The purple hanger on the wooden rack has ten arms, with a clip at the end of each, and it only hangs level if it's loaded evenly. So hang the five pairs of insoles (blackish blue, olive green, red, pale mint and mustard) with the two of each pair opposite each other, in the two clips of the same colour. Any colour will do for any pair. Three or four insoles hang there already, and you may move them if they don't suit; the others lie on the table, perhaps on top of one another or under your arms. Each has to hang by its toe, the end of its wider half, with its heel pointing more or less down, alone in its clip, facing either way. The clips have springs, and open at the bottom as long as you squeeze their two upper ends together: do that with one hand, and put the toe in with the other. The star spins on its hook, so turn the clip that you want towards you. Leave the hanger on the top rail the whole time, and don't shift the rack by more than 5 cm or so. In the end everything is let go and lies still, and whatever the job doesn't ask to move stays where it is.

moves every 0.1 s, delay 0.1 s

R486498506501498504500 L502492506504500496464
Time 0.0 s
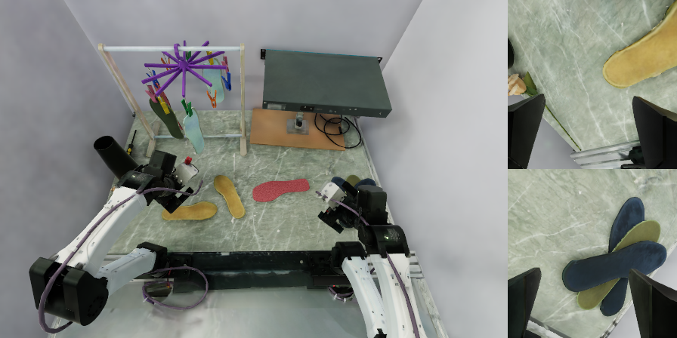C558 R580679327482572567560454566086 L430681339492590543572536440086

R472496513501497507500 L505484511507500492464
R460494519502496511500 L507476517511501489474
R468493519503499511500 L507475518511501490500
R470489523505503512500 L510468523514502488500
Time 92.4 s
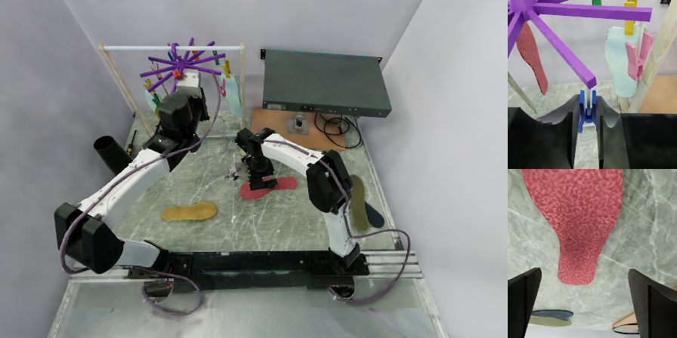C558 R522697364501600501473500596085 L464621397509504600600500491014

R500530498498502500500
R501527496
R500524497
R500521497
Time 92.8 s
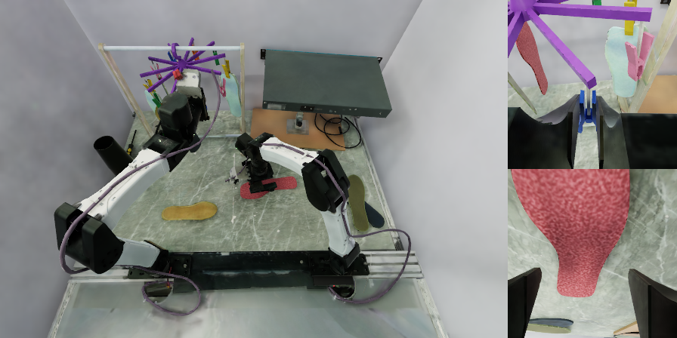C558 R522703364501600500473501596085 L464621397509504600600500491014

R500520497
R501521496
R501518496
R501518495
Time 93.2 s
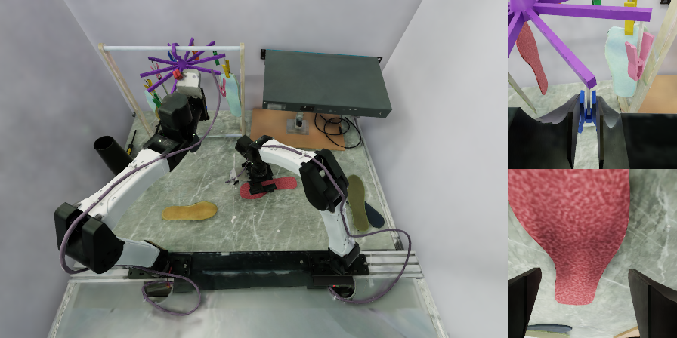C558 R522706364501600500473500596085 L464621397509504600600500491014

R501518496
R502517495
R502515495
R502513495
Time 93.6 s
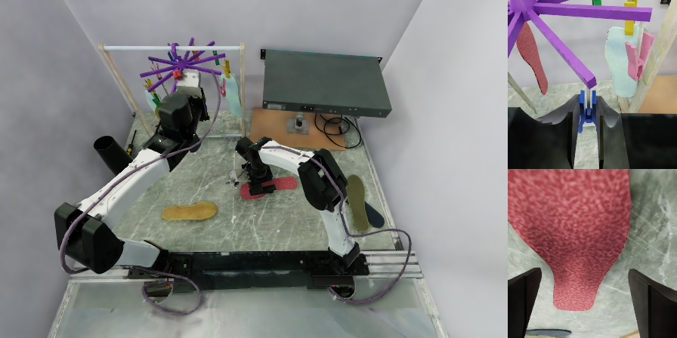C558 R522708365501600500473500596085 L464621397509504600600500491014

R502511495
R502510495
R502510494
R502509495
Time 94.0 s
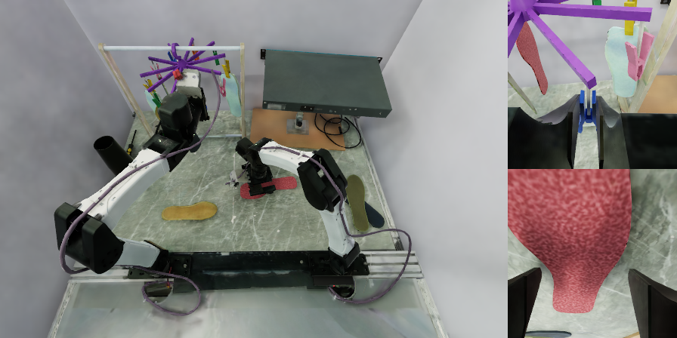C558 R522709364501600500473500596085 L464621397509504600600500491014

R501506496
R500503498
R500503498
R500503498
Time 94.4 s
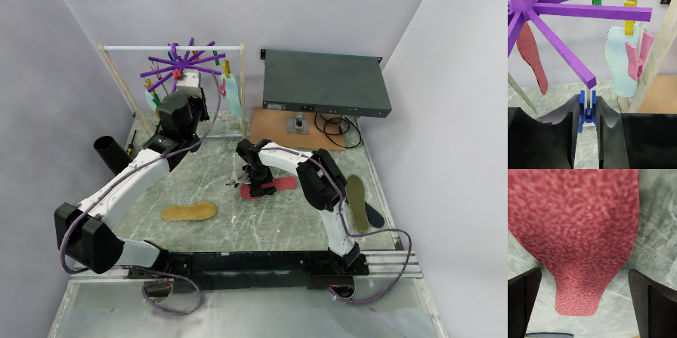C558 R522710364501600500474501597085 L464621397509504600600500491014

R500503498
R500503498
R500503498
R500503498
R500503498
R500503498
R500503498
R500502498499500500460 L493499496501506500490
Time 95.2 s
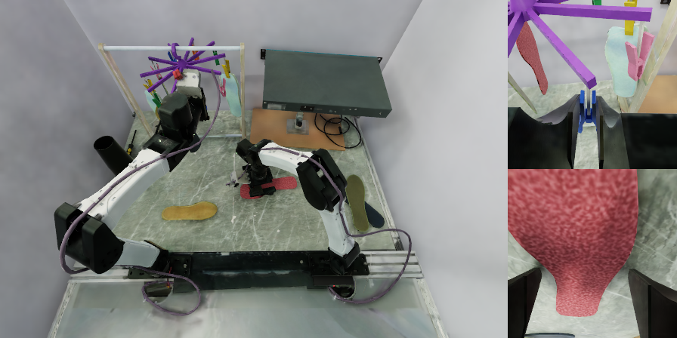C558 R522710364501600500475501597085 L464621397509504600600500491014

R500500498499500500460 L487498492502512500490
R501500498498499500460 L481497488502518500490
R501500498498499500460 L480496485502522500490
R501500498498499500460 L483495485502524500490
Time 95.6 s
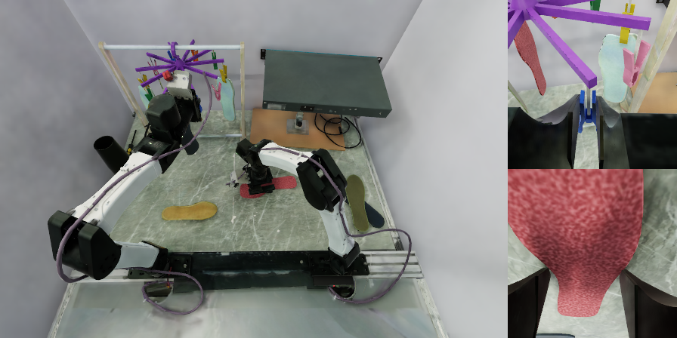C558 R522710364501600500475500597068 L459621396517503599599499483014

R501500498498499500460 L490496484501527500490
R497486498 L502498486500523501490
R493471499 L511498488500517501490
R491464499 L516499490500512501490
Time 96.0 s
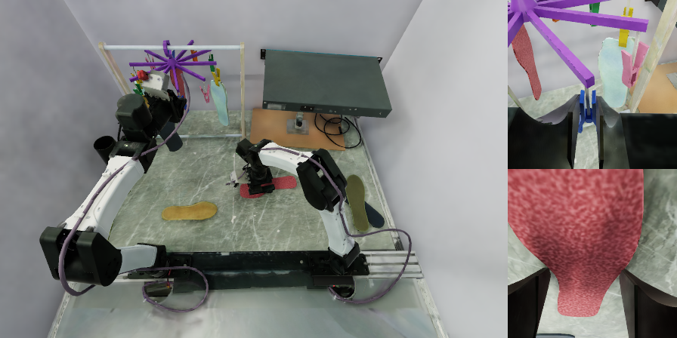C558 R522710364501600499475501597067 L450620394532502595595498468014

R484453503501501504490 L515499491500509501490
R482448502503503506490 L512500492500507501490
R482447501503504507490 L510500494500505501490
R477445502504507513490 L508501495499504501490
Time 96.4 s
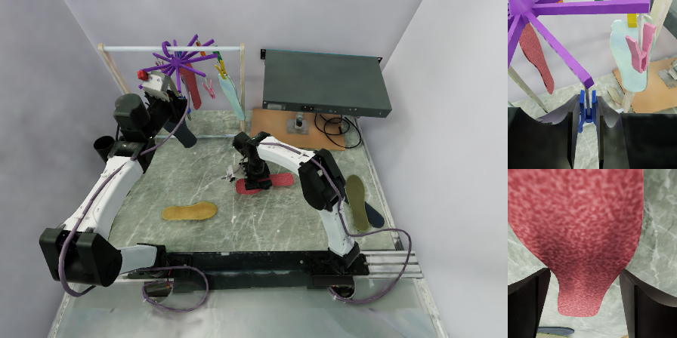C558 R517702364497600497476502597067 L452619393537501593593499463014

R472442502505509518490 L507501495499503501490
R478450502505508516490 L505501496
R474444504506509519490 L504500497
R469438507508510523490 L504500499
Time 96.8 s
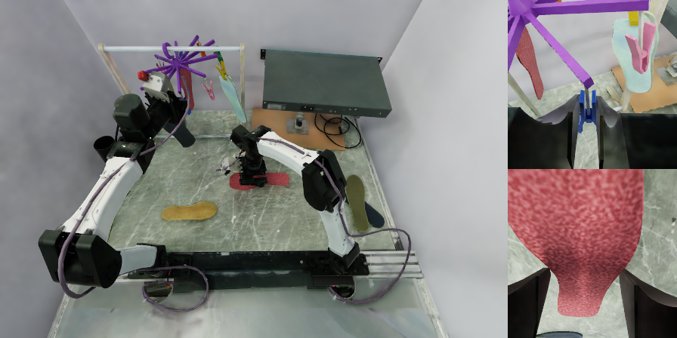C558 R512696363487599496483501598067 L452619392538502593593499462014

R463434509509512527490 L504500500
R460431510511513530490 L503500500
R457432512512514531490 L502500500
R456436512512514532490 L502500500
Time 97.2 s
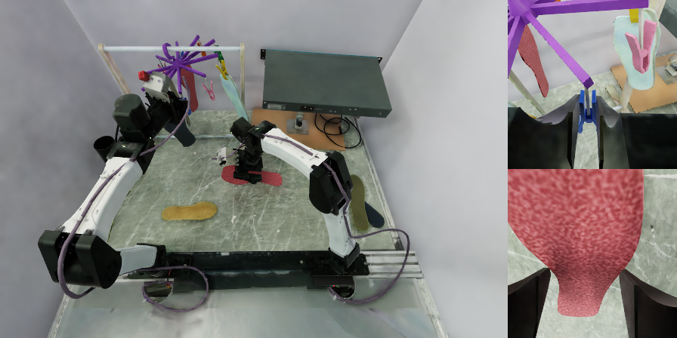C558 R505689363472596499492499600067 L453620392538502592592499462014

R457444511511514532490 L502500500
R457450509509513531490 L502500500
R456452510510514532490 L502500500
R454451512511514533490
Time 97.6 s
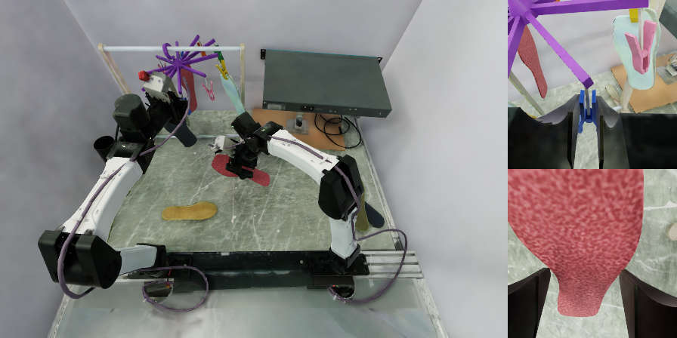C558 R494681365449586510508493599067 L453619392538502592592499462014

R454451513512514534490
R452448515513514535490
R451447517514514536490
R451446517514515537490
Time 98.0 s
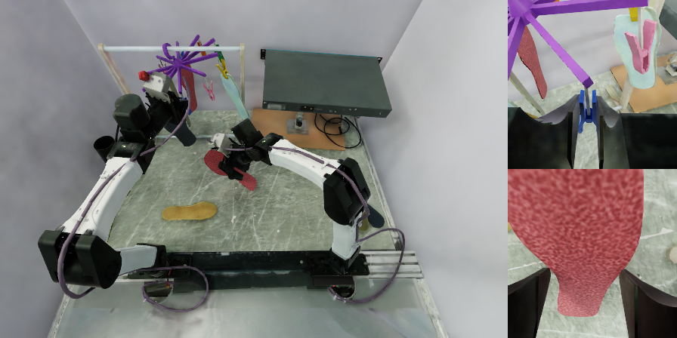C558 R485681365435573519523494597067 L453619392539502592592499461014

R452444522515515537490
R453441527515516538490
R463439528515514531490
R465443536514514530490
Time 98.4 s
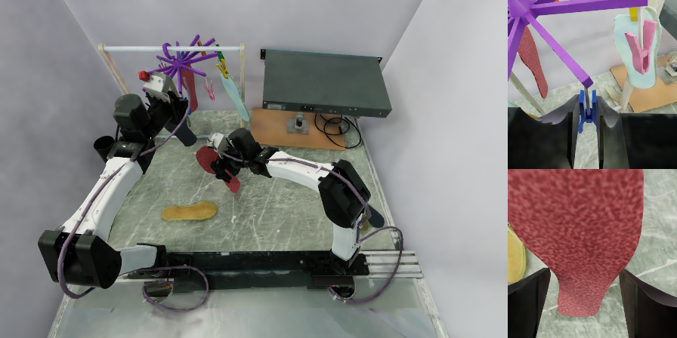C558 R474680366422556530534498594067 L453619392539502592592499461014

R467452541513514528490
R473462536511511523490
R477468537510511520490
R480462536510510518490
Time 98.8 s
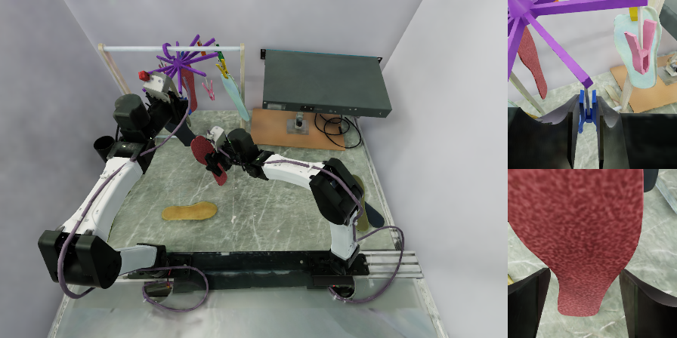C558 R466677372417541538542500591067 L453619392539502592592499461014

R481455538511510519490
R484452534511508517490
R485451531511508517490
R488451531511508516490
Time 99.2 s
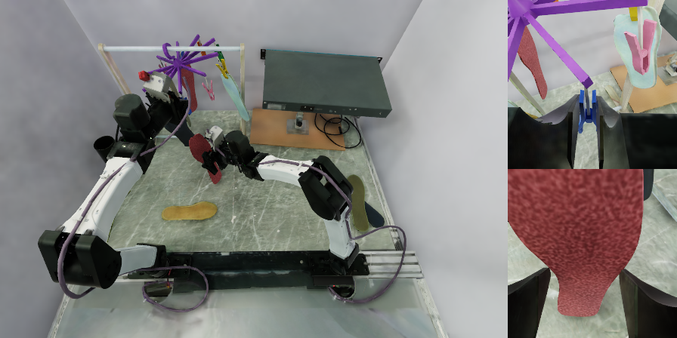C558 R462680377416535541545503589067 L453619392539502592592499461014

R489452532511508515490
R491454531510508514490
R492455530510508513490
R492454529510508513490
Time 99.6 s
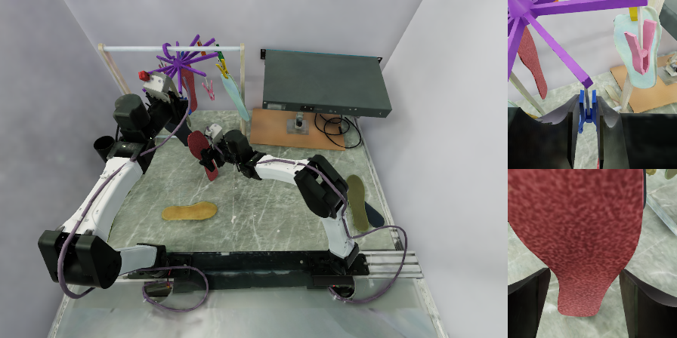C558 R459680380415530543547504588067 L453619392539502592592499461014

R492454529510508514490
R493455527510507513490
R495455525510507512490
R497455522510506511490
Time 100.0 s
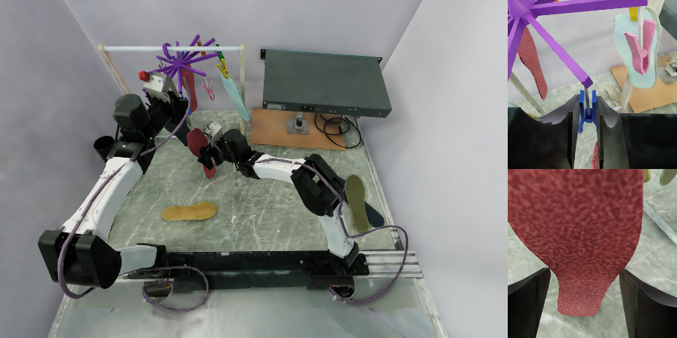C558 R458680383415528545548506588067 L453619392539502592592500461014

R497454521510506510490
R497454520510506510490
R497455520509506510490
R498459518509505509490
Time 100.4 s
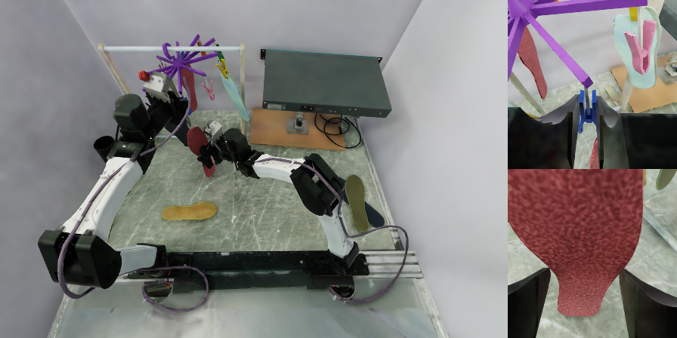C558 R457677384415525547549505587067 L453619392539502592592500461014

R500470512506504507490
R501484505503502503490
R501492500
R500495498
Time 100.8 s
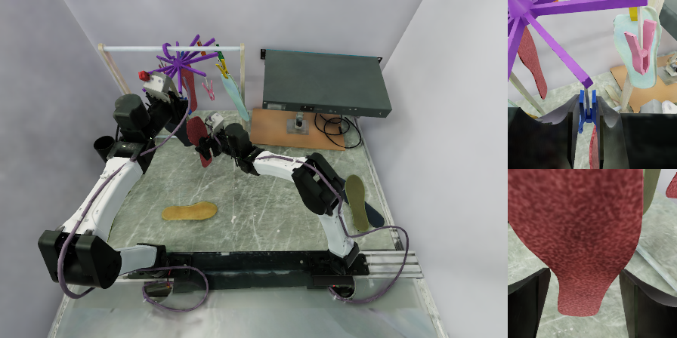C558 R457670389416516552553503585067 L453619392539502592592500461014

R500495497
R500495497
R500495497
R500495497
R500495498
R500496498
R500496498
R500497498
hold
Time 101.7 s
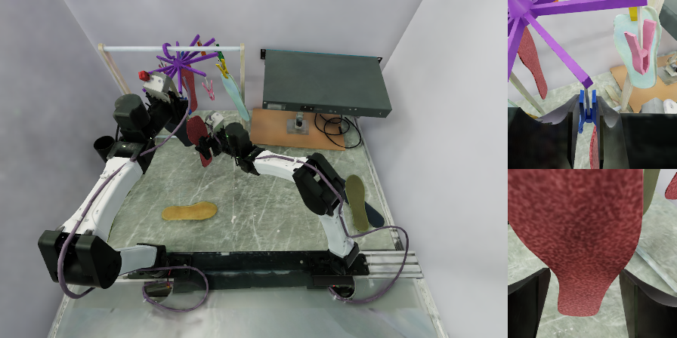C558 R457669389416516552553503585067 L453619392539502592592500461014

hold
R500502500
R500503500
R500502500
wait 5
R499496500
R499491500
R500482500
